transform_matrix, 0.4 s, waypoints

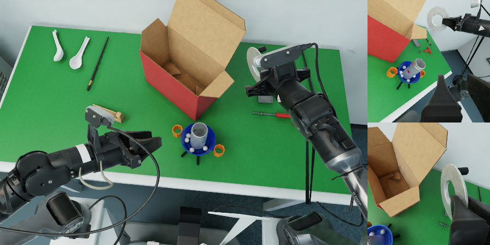R 354 -179 285, 79 18 -58, 34 -92 18, 10. L 154 81 301, 47 -79 -38, -51 -60 62, 37. Camera -30 1 861, 38 2 -93, 7 -100 0
right matrix: 0.509 0.337 0.792 0.354 0.337 -0.925 0.177 -0.179 0.792 0.177 -0.584 0.285; gripper: 0.010
left matrix: 0.719 -0.507 0.475 0.154 0.100 -0.600 -0.793 0.081 0.688 0.618 -0.381 0.301; gripper: 0.037

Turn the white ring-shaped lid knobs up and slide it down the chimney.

right matrix: 0.271 0.549 0.791 0.333 0.590 -0.744 0.314 -0.161 0.761 0.381 -0.525 0.297; gripper: 0.000
left matrix: 0.704 -0.519 0.485 0.157 0.109 -0.596 -0.795 0.081 0.702 0.612 -0.363 0.308; gripper: 0.036
